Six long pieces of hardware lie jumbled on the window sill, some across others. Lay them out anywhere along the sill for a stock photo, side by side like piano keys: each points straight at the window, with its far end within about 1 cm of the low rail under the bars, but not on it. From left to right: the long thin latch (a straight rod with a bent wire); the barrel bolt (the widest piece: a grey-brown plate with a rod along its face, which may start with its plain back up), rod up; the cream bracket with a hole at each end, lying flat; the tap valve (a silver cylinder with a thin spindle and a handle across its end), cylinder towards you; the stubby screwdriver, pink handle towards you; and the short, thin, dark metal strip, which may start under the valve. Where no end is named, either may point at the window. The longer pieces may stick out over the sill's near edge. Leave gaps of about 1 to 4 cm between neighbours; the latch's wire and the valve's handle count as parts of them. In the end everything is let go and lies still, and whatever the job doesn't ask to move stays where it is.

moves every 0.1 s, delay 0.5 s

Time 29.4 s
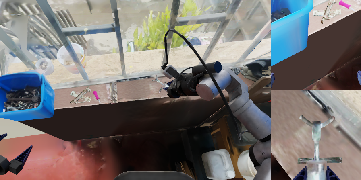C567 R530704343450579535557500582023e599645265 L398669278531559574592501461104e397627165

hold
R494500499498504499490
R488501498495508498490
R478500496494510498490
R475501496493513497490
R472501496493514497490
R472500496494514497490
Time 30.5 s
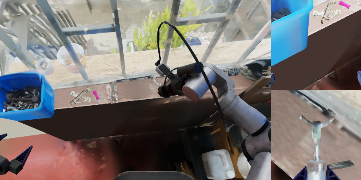C567 R522705342463586535575505565023e590643272 L398669278531559574592501461104e397627165

R475502496496516496490
R475501496497515496490
R485501498499508498490
R488502499499507498490
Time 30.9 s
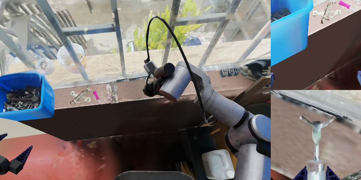C567 R512705341476590536589505545023e577642278 L398669278531559574592501461104e397627165

R488503499498510498490
R487501497499505499490
R494503499500503499490
R495506499499503499490
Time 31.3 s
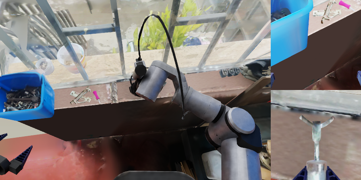C567 R504705339487592536596503527023e564641282 L398669278531559574592501461104e397627165

R495508499
R497508501
R497507500
R498507499
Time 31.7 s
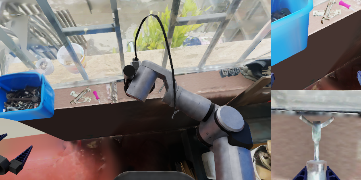C567 R501706339493593536599501517023e558641282 L398669278531559574592501461104e397627165

R498508500
R498508500
R498507499
R497505499
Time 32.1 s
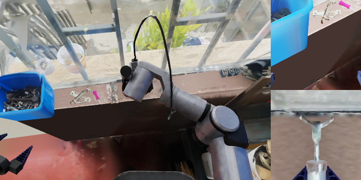C567 R500708340494593536599500515023e556641282 L398669278531559574592501461104e397627165

R497503498
R498502498
R498501499
R498501499
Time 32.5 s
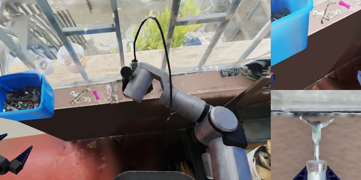C567 R500710340494593536599500515023e555642282 L398669278531559574592501461104e397627165

R498501499
R498501499
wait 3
R500500500500501500515
R500500500500501500515
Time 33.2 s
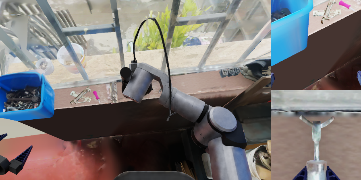C567 R499711340494593535599500515023e555643282 L398669278531559574592501461104e397627165

R500500500500500500512
hold
hold
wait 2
R501491496
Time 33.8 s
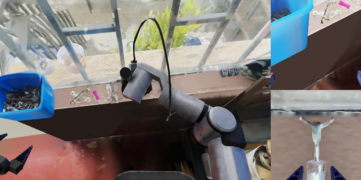C567 R499711340494593535599500515036e555643282 L398669278531559574592501461104e397627165

R502481493
R504481496501502500500
R505487498501504500500
R509493499501506499500
R511494501501508499500
R517496502502512499500
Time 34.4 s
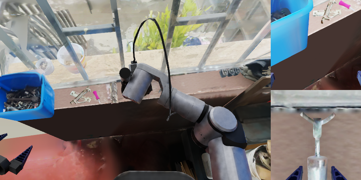C567 R499708338494594535599500515036e556642282 L398669278531559574592501461104e397627165

R522496504502515498500
R524498503502516498500
R524497504503517499500
R524498503504517499500
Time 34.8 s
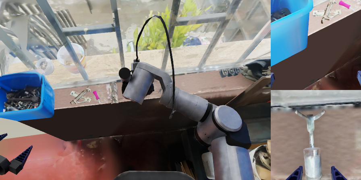C567 R502705337498593536600500506036e557640282 L398669278531559574592501461104e397627165

R523498502504517498500e508492501
R514499501502509499500e506489502
R513497504503507499500
R515498502504510499500
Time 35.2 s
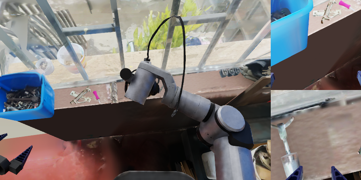C567 R511703338509592538598498482036e559639282 L398669278531559574592501461104e397627165

R515499502503510499500
R509500501501505499500
R509499501501504499500e504490501
R510499501502506499500e505489501
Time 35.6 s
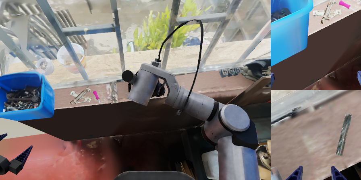C567 R518703339517590540593498464036e562638283 L398669278531559574592501461104e397627165

R510498503503505499500
R507499501502504500500
R508499501502504500500
R508499501502504499500
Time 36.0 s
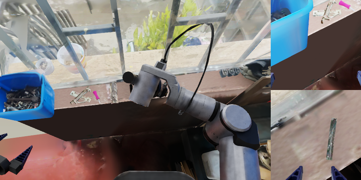C567 R521703339522589540589499455036e563637283 L398669278531559574592501461104e397627165

R509499501501504499500e502490501
R506500501e502490501
R504498503
R502500501
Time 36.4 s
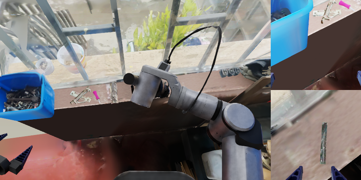C567 R524702340525587542586500449036e564635283 L398669278531559574592501461104e397627165

hold
hold
hold
hold
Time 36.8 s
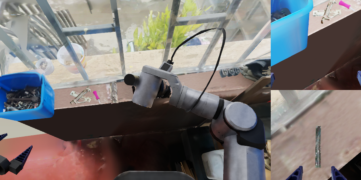C567 R526702340527587542584500446036e564633283 L398669278531559574592501461104e397627165

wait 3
R503507504500501500488
R505513507500501500488
R505515506500500500493
R502513504
R501511503
R500509502
R499505500
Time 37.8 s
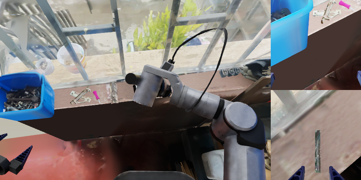C567 R528704342528587542583500444026e565634283 L398669278531559574592501461104e397627165

R499505500
R499506500
R500507500
R499507501e497499501
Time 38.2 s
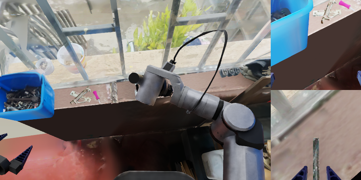C567 R529708344527586542583501445025e565636283 L398669278531559574592501461104e397627165

R499507501e496499501
R499503501
R498501499
R497501499
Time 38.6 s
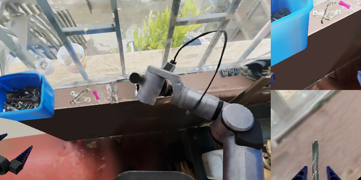C567 R530710345527586542583501444025e565636282 L398669278531559574592501461104e397627165

R497501499
R497501499
R497501499
R498500499
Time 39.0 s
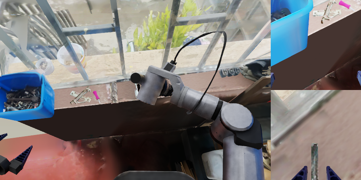C567 R530711345527587542583501444025e564636283 L398669278531559574592501461104e397627165

hold
hold
R499500499500500500475
R499500500500500500475
R500500500500500500489
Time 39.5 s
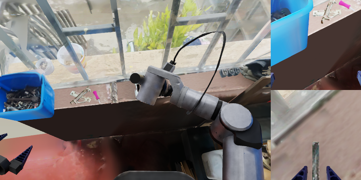C567 R530711345527587542583501445025e564636283 L398669278531559574592501461104e397627165

R501500500500500500493
R501500500500500500493
R501500500500500500493
R501491499
R501481498
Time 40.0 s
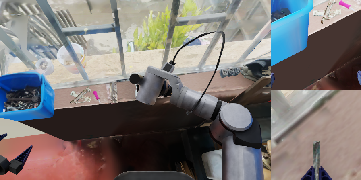C567 R529711345527587542584501445007e564636283 L398669278531559574592501461104e397627165

R500483498500498500493
R499491497500496500493
R500497498
hold
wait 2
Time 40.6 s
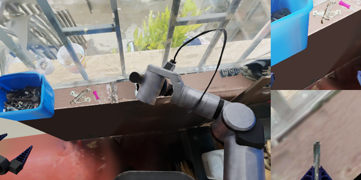C567 R529707344527587542584500446007e565634283 L398669278531559574592501461104e397627165

R500499497499495500493
R499499494498490501493
R498500494499491501493
R498501496500494501493
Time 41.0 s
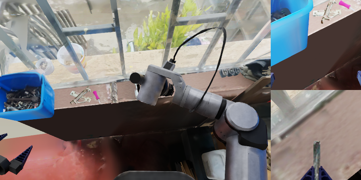C567 R529706344526587543585500448007e567633282 L398669278531559574592501461104e397627165

R497501498499495500493
R499501499499496500493
R497500501500493501493
R496500502500490501493
R492501505499487500493
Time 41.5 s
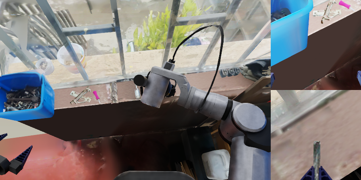C567 R529706342520588544591500459007e571633282 L398669278531559574592501461104e397627165

R490501508500483500493
R490500511501483501493
R491501511501483501493
R491502511501484500493
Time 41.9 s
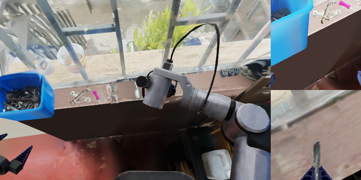C567 R528705342515588545595500469007e573632281 L398669278531559574592501461104e397627165

R492501511502486500493
R495503508501491500493
R499505505500495500493
R499507503
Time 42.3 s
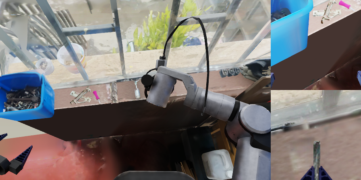C567 R522706346502588548600500496007e575632281 L398669278531559574592501461104e397627165

R499509501
R498509500
R498508500500499500493
R498508501
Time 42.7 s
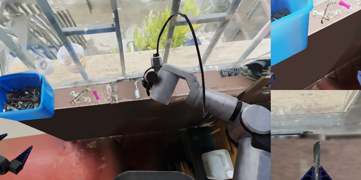C567 R520706350494587550599500511007e575633281 L398669278531559574592501461104e397627165

R499508500
R498508500
R498506500500499500493
R499503499
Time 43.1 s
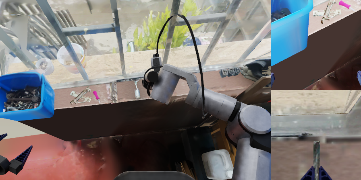C567 R520709350494587550599500512007e575634281 L398669278531559574592501461104e397627165

R499502499
hold
hold
R500501500500500500515
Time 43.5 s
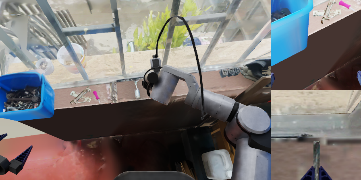C567 R520711351493587550599500513007e575635281 L398669278531559574592501461104e397627165

R500501500500500500515
R500501500500500500511
hold
hold
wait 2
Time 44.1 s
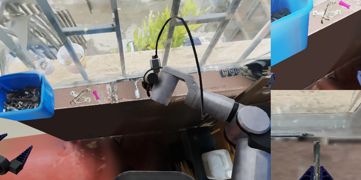C567 R520711351493586550599500513019e575635281 L398669278531559574592501461104e397627165

R500491495
R501482490
R511472490502495501500
R520469491503491502500
R532466492505488502500
R536464491506485503500
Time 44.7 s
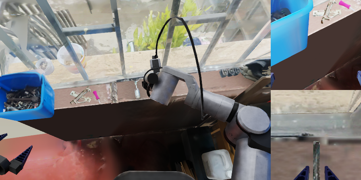C567 R520711349493587549599500513021e577634280 L398669278531559574592501461104e397627165

R541463491507485503500
R540463492508485503500
R541464492509485503500
R542463492509485503500
